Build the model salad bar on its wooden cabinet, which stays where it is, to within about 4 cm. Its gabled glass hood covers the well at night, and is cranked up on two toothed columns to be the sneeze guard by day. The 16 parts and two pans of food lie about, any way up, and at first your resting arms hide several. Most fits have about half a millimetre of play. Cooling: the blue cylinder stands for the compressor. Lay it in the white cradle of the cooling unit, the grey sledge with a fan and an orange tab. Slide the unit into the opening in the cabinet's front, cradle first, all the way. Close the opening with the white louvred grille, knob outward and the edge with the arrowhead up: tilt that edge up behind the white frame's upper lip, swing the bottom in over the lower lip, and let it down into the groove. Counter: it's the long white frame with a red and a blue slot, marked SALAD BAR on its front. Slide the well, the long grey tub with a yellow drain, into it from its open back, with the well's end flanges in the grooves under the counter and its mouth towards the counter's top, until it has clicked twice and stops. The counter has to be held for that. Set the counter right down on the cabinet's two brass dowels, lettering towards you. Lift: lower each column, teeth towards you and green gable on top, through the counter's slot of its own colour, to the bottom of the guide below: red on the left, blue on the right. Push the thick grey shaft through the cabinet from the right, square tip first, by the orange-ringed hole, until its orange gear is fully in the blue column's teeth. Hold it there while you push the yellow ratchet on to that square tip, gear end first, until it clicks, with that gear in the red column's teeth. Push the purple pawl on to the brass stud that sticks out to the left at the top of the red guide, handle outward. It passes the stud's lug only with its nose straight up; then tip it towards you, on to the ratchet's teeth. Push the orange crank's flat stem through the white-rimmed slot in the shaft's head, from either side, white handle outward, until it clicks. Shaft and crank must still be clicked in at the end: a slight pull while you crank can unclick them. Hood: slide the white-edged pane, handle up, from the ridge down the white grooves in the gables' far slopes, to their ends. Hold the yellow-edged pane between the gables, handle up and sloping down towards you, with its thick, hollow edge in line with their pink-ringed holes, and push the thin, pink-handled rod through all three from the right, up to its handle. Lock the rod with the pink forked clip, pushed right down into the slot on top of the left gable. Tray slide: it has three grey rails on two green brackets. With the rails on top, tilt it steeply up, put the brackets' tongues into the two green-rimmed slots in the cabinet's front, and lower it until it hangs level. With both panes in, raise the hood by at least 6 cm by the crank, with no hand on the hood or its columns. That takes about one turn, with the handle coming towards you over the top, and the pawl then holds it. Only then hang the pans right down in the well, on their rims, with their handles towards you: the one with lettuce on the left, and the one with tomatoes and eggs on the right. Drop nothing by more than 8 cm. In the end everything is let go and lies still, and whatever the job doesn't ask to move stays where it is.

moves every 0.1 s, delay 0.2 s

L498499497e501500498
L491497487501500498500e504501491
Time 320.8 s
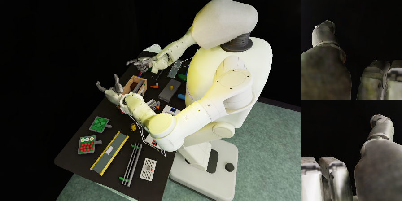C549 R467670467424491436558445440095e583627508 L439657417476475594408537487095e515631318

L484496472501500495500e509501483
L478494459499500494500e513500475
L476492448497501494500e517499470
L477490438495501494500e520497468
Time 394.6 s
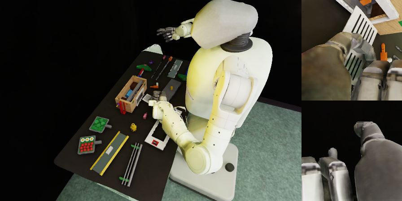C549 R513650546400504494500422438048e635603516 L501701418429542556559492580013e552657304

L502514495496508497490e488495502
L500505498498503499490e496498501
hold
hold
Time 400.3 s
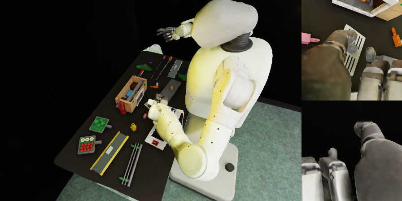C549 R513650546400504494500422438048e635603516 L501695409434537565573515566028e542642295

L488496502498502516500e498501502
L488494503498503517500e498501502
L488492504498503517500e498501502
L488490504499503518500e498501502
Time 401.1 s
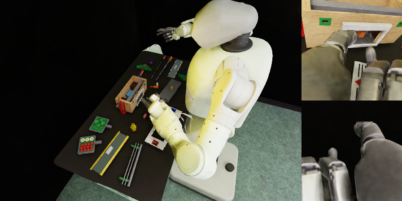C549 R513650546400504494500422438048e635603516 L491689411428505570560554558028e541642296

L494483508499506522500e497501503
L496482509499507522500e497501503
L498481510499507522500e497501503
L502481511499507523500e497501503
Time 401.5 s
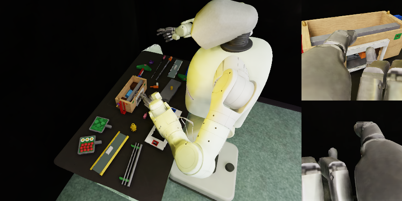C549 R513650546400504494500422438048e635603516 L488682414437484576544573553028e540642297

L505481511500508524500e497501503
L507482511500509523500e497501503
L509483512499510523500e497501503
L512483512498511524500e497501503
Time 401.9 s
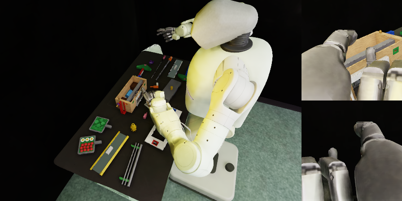C549 R513650546400504494500422438048e635603516 L489674419455465582521585548028e538643298

L515485512498511524500e497500503
L518487512499511524500e497500503
L520489511498512524500e497501503
L521493510497513524500e497500503
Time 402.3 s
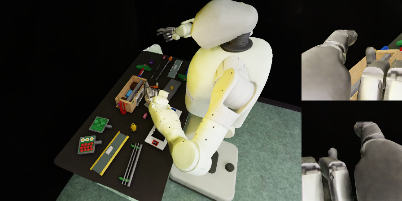C549 R513650546400504494500422438048e635603516 L494667424484456588496590544028e537643299

L522495509497513524500e497500503
L523498508496513524500e497500503
L524501507496513524500e497500503
L523505506496513523500e497501504
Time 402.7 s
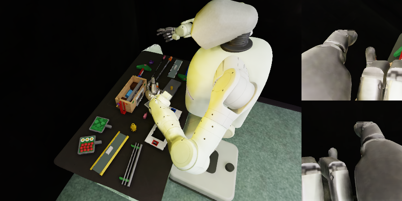C549 R513650546400504494500422438048e635603516 L503664428517460590472586543028e536643301

L522508505495513523500e497501504
L522510504494513523500e497500503
L520513502493513523500e497500503
L518516500493512523500e497500503
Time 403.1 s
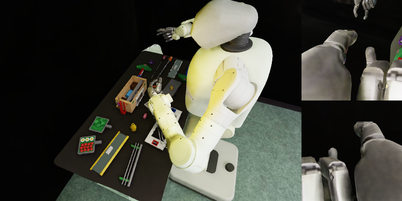C549 R513650546400504494500422438048e635603516 L513667430546478586451575545028e535643302

L515517499493512522500e497500503
L513519498493512522500e497500503
L510521496492511522500e497500503
L507521495492511521500e497499503
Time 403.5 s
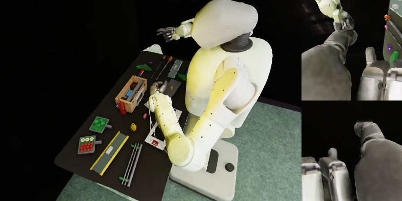C549 R513650546400504494500422438048e635603516 L520674430564507576436560548028e533643303

L504521495492510521500e497500503
L500521494491509521500e497500503
L498520493491509520500e497500503
L496520493492508519500e497500503
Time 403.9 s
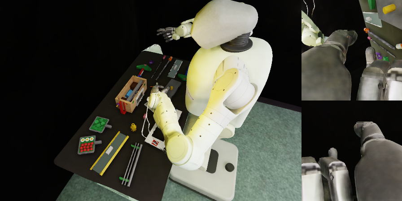C549 R513650546400504494500422438048e635603516 L523683427568538563427544552028e532643304

L493519492492507519500e497500503
L491518492491507519500e497500503
L490516493492507518500e497500503
L488514493492506517500e497500503
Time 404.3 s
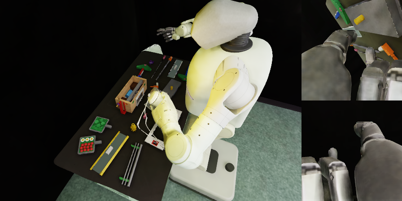C549 R513650546400504494500422438048e635603516 L520692424559564548423529556028e531643305

L486512492492505516500e498500502
L486510493493504516500e498500502
L486509494494504515500e498499502
L486508494494504514500e498500502
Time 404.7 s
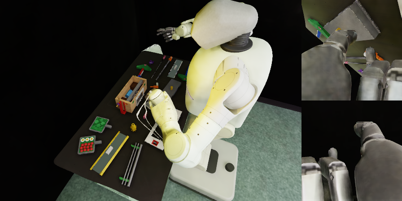C549 R513650546400504494500422438048e635603516 L515697421544583535422516560028e530642306

L485506494494503513500e498500502
L486505495495503512500e498500502
L487504496495503511500e498500502
L488502496496502510500e499500501
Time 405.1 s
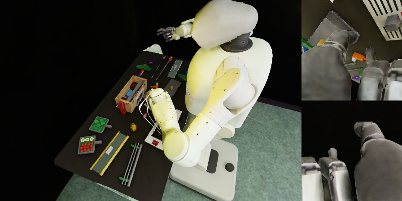C549 R513650546400504494500422438048e635603516 L509700418527593525423505564028e529642307

L489501496497501509500e499500501
L491501497497501507500e499500501
L492501498497501506500e499500501
L493501498498501505500e499500501
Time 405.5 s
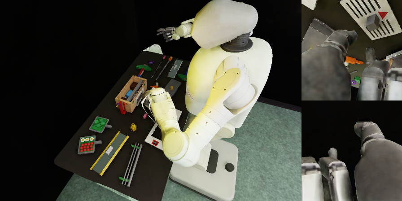C549 R513650546400504494500422438048e635603516 L504701416514597519425498566028e529642307

L495500498498501503500e499500500
L498500499e500500500
Le500500500
hold
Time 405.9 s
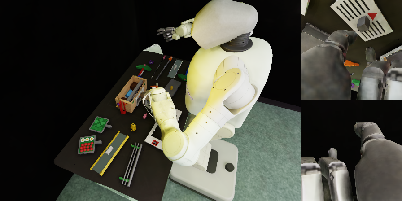C549 R513650546400504494500422438048e635603516 L501702415509598515426496567028e528642308

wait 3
L500505500
L500509500
L501510500500501501500
L500509500
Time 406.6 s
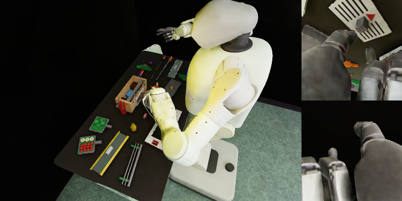C549 R513650546400504494500422438048e635603516 L501703415508599515426496567028e528642308

L500509500
L501508500
L501505500
L501505500
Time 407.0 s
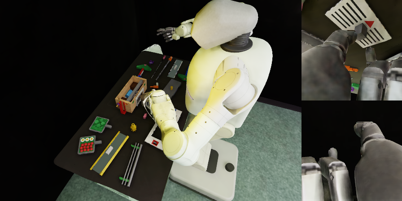C549 R513650546400504494500422438048e635603516 L501707415507599515426495567028e529643309

L501505501
L501505501
L501505501
L501505500
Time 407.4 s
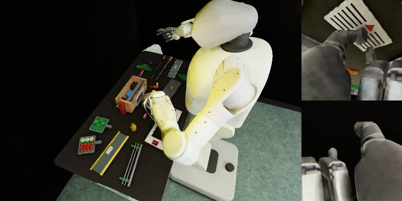C549 R513650546400504494500422438048e635603516 L501709415507599515426495567028e529644309

L501504500
L501504501
L501504501
L501503500
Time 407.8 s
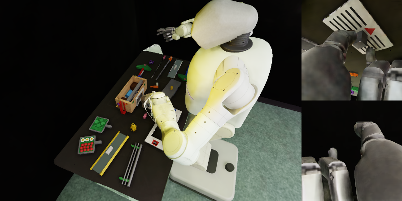C549 R513650546400504494500422438048e635603516 L501710415507599515426495567028e529645310

L500503500
L500503501
L501503501
L501503500
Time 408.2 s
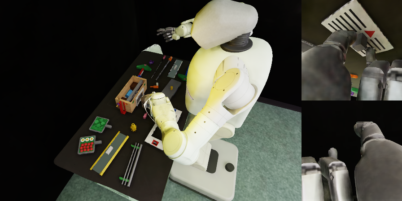C549 R513650546400504494500422438048e635603516 L501712416507599515426495567028e529645310

L501503501500500500488
L502502503500500500488
L502501503500500500495
L501501502500500500484
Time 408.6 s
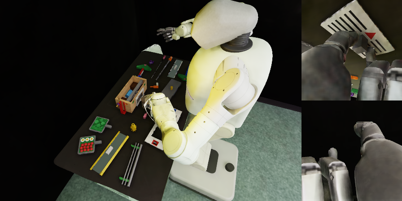C549 R513650546400504494500422438048e635603516 L502713416507599515426495568020e529646311

L500501500500500500484
L500501500500500500490
L500501500500500500491
L500501499500500500491
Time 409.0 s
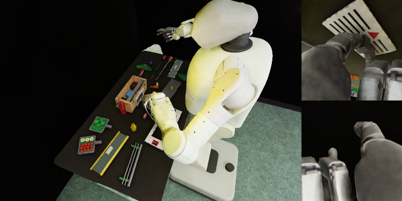C549 R513650546400504494500422438048e635603516 L502713417507599515426495568012e529646311

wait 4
L501497499
L501493499
L500483501
L499475501
L498484500
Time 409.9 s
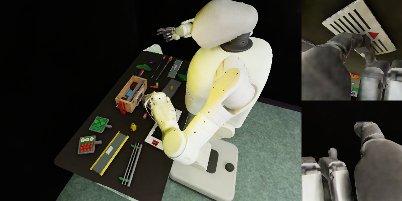C549 R513650546400504494500422438048e635603516 L502711417508599515427495568012e529645310

L498495500
hold
hold
L500499501e500500501
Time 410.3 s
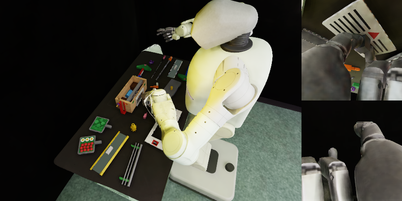C549 R513650546400504494500422438048e635603516 L502706417507599515426495568012e529644309

L502500501500500498491e500500500
L504500501501499496491e500500500
L506500502502498495491e501501499
L508500501503498493491e502501498
L511500502503497491491e502501498
L512500502503496490491e502501498
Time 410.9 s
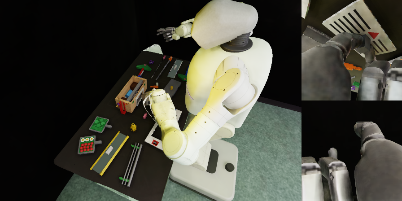C549 R513650546400504494500422438048e635603516 L504706417514598517425499566012e529644309

L513499503504496489491e503501498
L514498503505496487491e504501497
L516497503505495486491e504501497
L516496503505494485491e504501496
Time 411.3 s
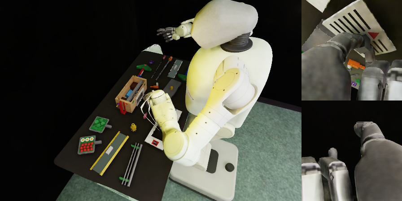C549 R513650546400504494500422438048e635603516 L510706418528593524422508562012e530645308

L516494504506494484491e505502496
L516493504506493483491e505502496
L516492505506492481491e505501496
L515490505506492481491e505501496
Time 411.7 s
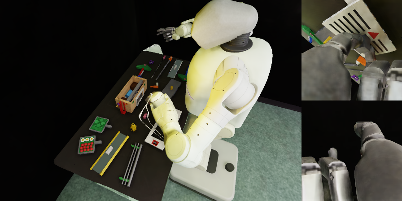C549 R513650546400504494500422438048e635603516 L517704420547581534420522556012e532645307

L514489505507491480491e505501496
L512487505507490479491e506501495
L510486504506490479491e506502495
L508485504506490478491e506501495
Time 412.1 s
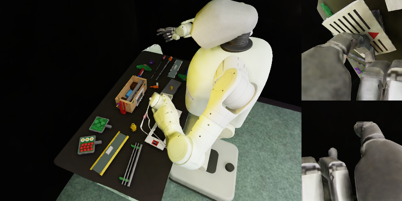C549 R513650546400504494500422438048e635603516 L523699422563560549423541549012e534646305

L506485504506489477491e506501495
L504484504506488477491e506501495
L502484503506488477491e506501495
L499484502506488476491e506501495
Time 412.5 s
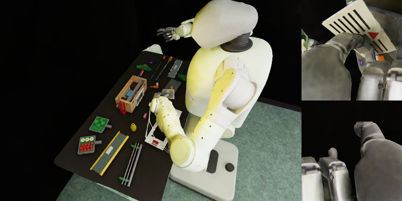C549 R513650546400504494500422438048e635603516 L526692424570532564433561542012e536646303

L496484502506487476491e507501495
L494485501505487476491e507500495
L492486499504487475491e506500495
L490488498504487475491e506500495
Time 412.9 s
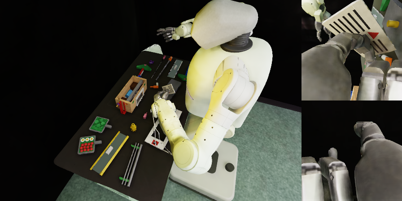C549 R513650546400504494500422438048e635603516 L526685425562501579451579538012e539647301

L489490497504487475491e506500495
L488491497504488475491e506500495
L487493496504488475491e506500496
L486496494503488475491e506499495
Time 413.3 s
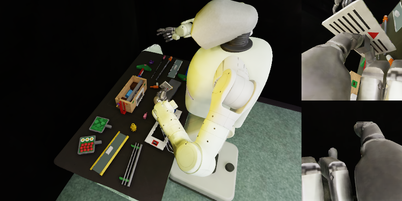C549 R513650546400504494500422438048e635603516 L521680424540475588478590536012e542646299

L486497493503488475491e506499495
L486498493503488476491e506499495
L486500492502489476491e506499495
L487502491502490476491e506499496
